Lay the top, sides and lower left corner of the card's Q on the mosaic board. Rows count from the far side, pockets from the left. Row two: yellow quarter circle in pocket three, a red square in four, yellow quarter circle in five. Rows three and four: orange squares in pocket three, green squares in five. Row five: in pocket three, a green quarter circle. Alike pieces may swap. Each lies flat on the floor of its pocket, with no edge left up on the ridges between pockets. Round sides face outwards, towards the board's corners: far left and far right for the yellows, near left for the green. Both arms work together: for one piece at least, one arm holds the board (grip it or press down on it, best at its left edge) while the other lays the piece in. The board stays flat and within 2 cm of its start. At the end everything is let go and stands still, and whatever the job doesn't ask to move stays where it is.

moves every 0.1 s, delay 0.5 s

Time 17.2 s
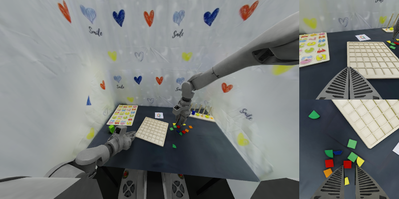C533 R560640368500600501448499586030e600502312 L474636350533557576592498461000e413584206 E500533

R500501498
hold
hold
hold
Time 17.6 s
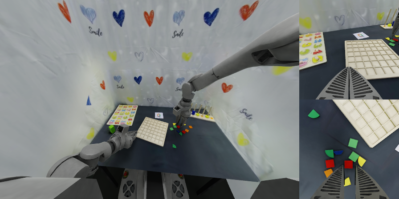C533 R560641368500600501449499586030e600503312 L475637350534558574591500458000e411585210 E500533

hold
R500505500
R500509500500499500500
R500509500
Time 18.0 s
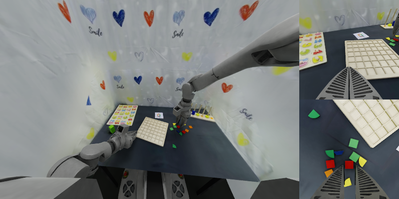C533 R561641368500600501449499586030e600504312 L475637350534558574591500458000e411585210 E500533

R499506501
R500503502
R500501503
R500500503
R500500502
R500500502
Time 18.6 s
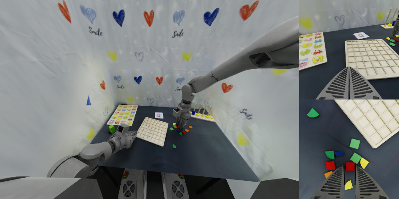C533 R561644367499600500449500586030e600505312 L475637350534558574591500458000e411585210 E500533

R500500502
hold
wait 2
R500500500500500500487
R500500500500500500487
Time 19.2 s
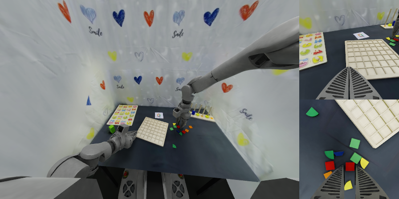C533 R561644367500600501449499586030e600505312 L475637350534558574591500458000e411585210 E500533

R500500500500500500495
hold
hold
hold
R500500500500500500506
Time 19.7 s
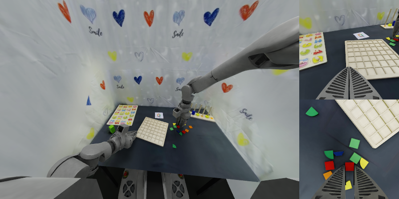C533 R561644367500600501449499586022e600505312 L475637350534558574591500458000e411585210 E500533

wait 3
R500491500
R500482500
R494479502501504499500 L500501500
R488481502500508499500
R473487504500514500500 L499503500
R463493506501520500500 L499505500
R453499505500526499500 L501505500
R448502504499529499500 L501506499
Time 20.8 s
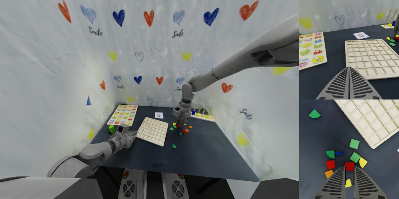C533 R560640367500600501450499587022e599503312 L475637350534558574591500458000e411585210 E500533

R447505504499530498500 L500506500
R447507503499531498500 L500506500
R452511502499527498500 L500504500
R459514500499523499500 L500503499
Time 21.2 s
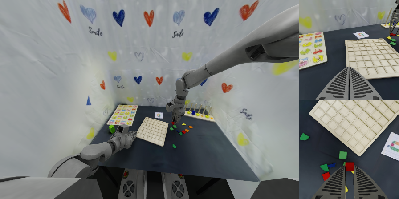C533 R543635370499600502476498597022e590503316 L475638350534558574591500458000e411585210 E500533

R471513498499516499500 L500503498
R482511497499511499500 L500503498
R491506497499506500500 L500503498
R498503496 L500503499
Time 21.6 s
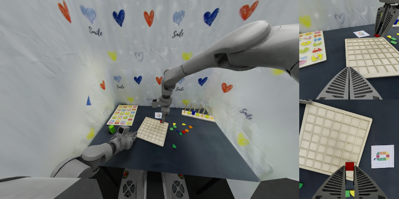C533 R521636374500600502518498598022e574511322 L475640351534558574591500459000e411585210 E500533

R500501497 L500503499
R500500497 L500503499
R500500497 L500503499
R500500497 L500503498
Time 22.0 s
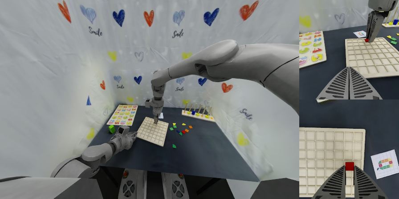C533 R512640375501600502534498594022e563519324 L475640351534558574591500459000e411585210 E500533

L500503498
L500503499
L500503499
L500503498
L500503498
L500503499
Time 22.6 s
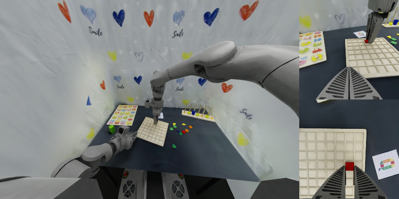C533 R512640374501600501535499594022e563520324 L475640351534557575591501459000e411585210 E500533

L500503499
R501503500 L500503498
R502505501 L500503498
R502504501 L500503499
R502503502 L500503499
R501502503 L500503498
R501501502 L500503498
R501501502500499499514 L500503499
R501501502 L500503499
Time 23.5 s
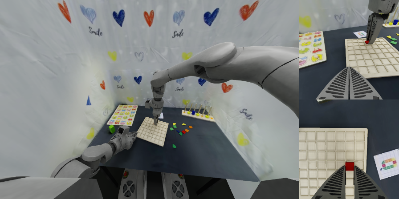C533 R512641374501600500535499594022e563521324 L475640351534557575591501459000e411585210 E500533

R500500502501500500496 L500503498
R500500501500500500492 L500503498
L500503499
L500502499
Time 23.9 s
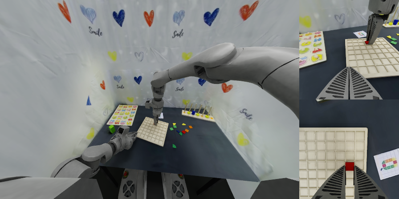C533 R513641374501600500535500594027e563521324 L475640351534557575591501459000e411585210 E500533

L500502498
L500503498
L500503499
R500500499 L500503499
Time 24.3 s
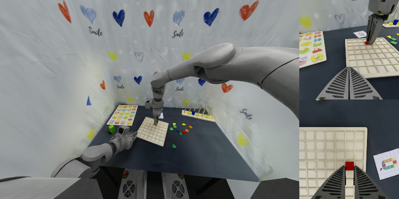C533 R512641374501600500535499594025e563521324 L475640351534557575591501459000e411585210 E500533

R499500497 L500502498
R497500497 L500503498
R496499497 L500503499
R494499497 L500502499
R494499498 L500502498
R496493498 L500503498
R498488498 L500503499
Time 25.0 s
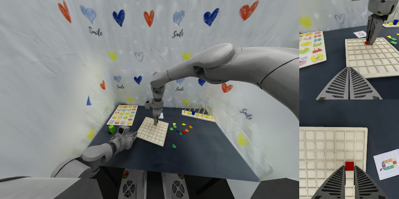C533 R512642374502600501535499594025e562521324 L475640351534557575591501459000e411585210 E500533

R508486495500495501507 L500503499
R518486493500490501507e522472498 L500502498
R537490491500481500500e538465494 L500502498
R548492489501473500500 L500501499
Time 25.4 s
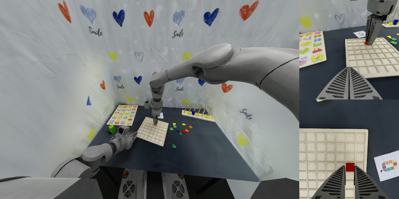C533 R511641374502600501535499594025e563520324 L475640351534557575591501459000e411585210 E500533

R552500483500471501500
R551504482500471502500 L500500499
R537504486500478502500
R523502490500486502500
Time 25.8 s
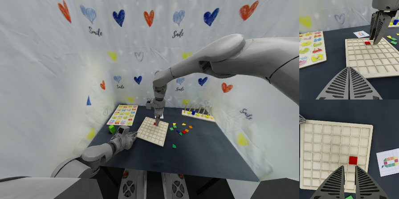C533 R519638370502600500519499598031e571513323 L475640351534557575591501459000e411585210 E500533

R510500496500493502500
R501497500
R499497502
R500497502
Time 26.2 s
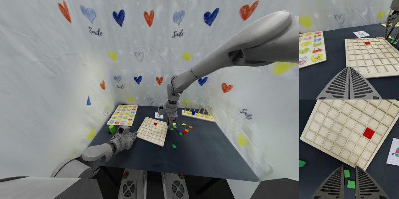C533 R541641362502600501479500598031e587504318 L475640351534558574591501458000e411585210 E500533

R500497502
R500498502
hold
hold
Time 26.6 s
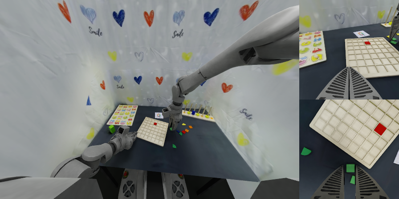C533 R543642361500600500473500596031e592502316 L475640351534558574591501458000e411585210 E500533

hold
hold
hold
R500505501
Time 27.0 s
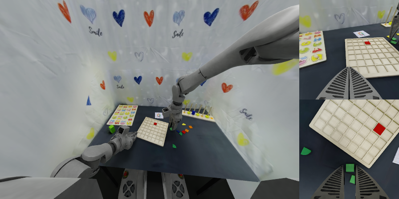C533 R543641361500600501473499596031e592503316 L475640351534558574591500458000e411585210 E500533

R500510501
R500510500
R500507498
R500505499
R500504499
R500503499500500499486
R500502499500500499486
R500502499500500500495
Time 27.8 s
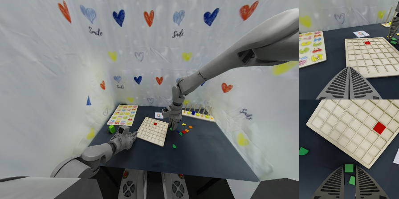C533 R543643362500600501473499596031e591504316 L475640351534558574591500458000e411585210 E500533

R500502499
R500502499
R500502499
R500492499500500500506
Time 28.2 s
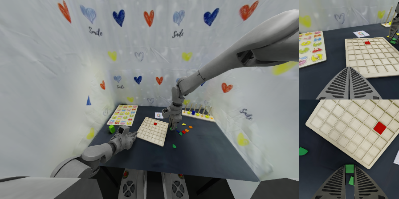C533 R543644362501600501473499596021e591504317 L475640351534558574591500458000e411585210 E500533

R500483499
R491480499500505500500
R482482499500511500500
R465489497500520499500
R454496496500528499500
R451507492499530499500
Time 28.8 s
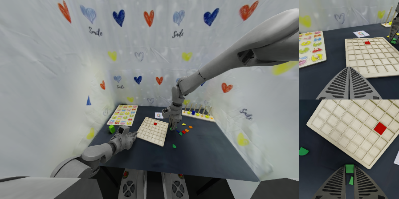C533 R543641361500600501473499596021e590503317 L475640351534558574591500458000e411585210 E500533

R453513490499529498500
R465514490499522498500
R477512491499514498500
R489506494499507499500
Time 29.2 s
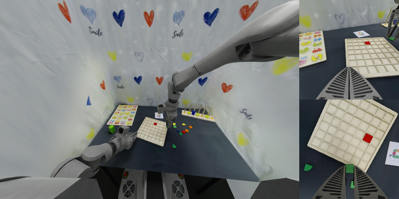C533 R528636362499600502501498600021e584504319 L475640351534558574591500458000e411585210 E500533

R495503496
R499501497
R498500496
R498500496
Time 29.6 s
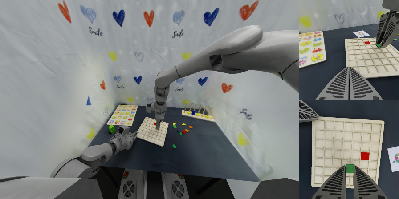C533 R513640360501600502534498594021e572512323 L475640351534558574591500458000e411585210 E500533

R499500496
R499500498
hold
hold
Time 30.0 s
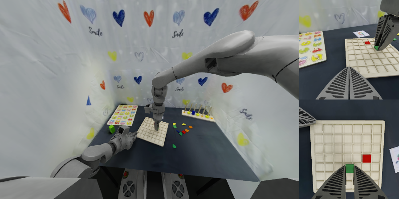C533 R513640360501600501535498594021e570514324 L475640351534558574591500458000e411585210 E500533

hold
hold
R501502499
R502504498
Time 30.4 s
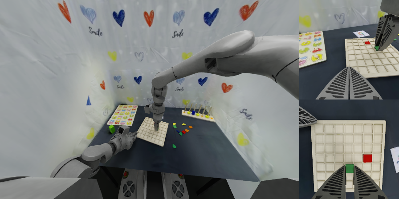C533 R512640359501600501535499594021e570515324 L475640351534558574591500458000e411585210 E500533

R501504499
R501503501
R501502502
R501501503
R501501503500499500514
R501501503500499500505
R501501502
hold
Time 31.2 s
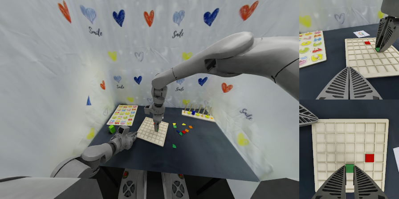C533 R512641358501600500535499594021e570515324 L475640351534558574591500458000e411585210 E500533

hold
hold
hold
R499500498
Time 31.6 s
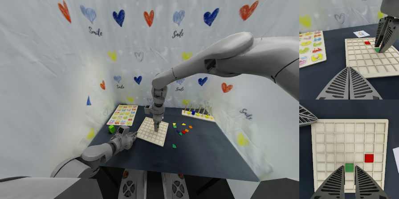C533 R512641359501600500535500594026e570515324 L475640351534558574591500458000e411585210 E500533

R498500497
R497499497
R495499497
R494499498
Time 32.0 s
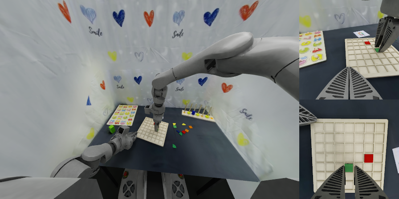C533 R513641359501600500535499594026e570515324 L475640351534558574591500458000e411585210 E500533

R494499499e495495500
R496493499e497490499
R498487499
R503486501500500501505
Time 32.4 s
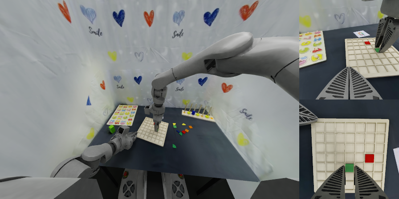C533 R512642358502600500534499594026e569515324 L475640351534558574591500458000e411585210 E500533

R508487502500499501505
R519490505501497500500
R528494506501495500500
R538496507500494500500
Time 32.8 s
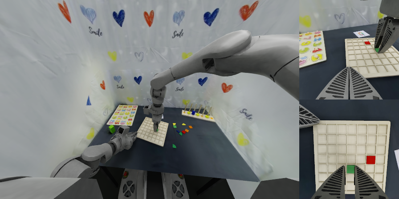C533 R511640358502600500534499594026e569513323 L475640351534558574591500458000e411585210 E500533

R544496508500493501500
R550495509501491501500
R554495510501491501500
R556494510500491501500
